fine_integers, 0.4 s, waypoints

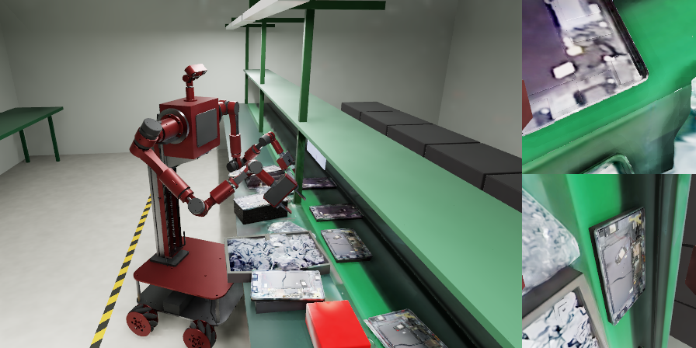R 626 -127 150, 71 22 -67, 64 18 74, 92. L 464 431 89, 55 1 -83, 2 -100 0, 92. Camera 1030 -1740 911, -32 88 -34, 94 34 0
62636,-12714,14970,14995,20051,9073,9183,46421,43055,8859,-30023,-352,-9028,9159

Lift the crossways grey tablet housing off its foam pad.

72883,-10049,9397,16731,16151,8368,9162,46421,43056,8859,-30031,-347,-9041,9158
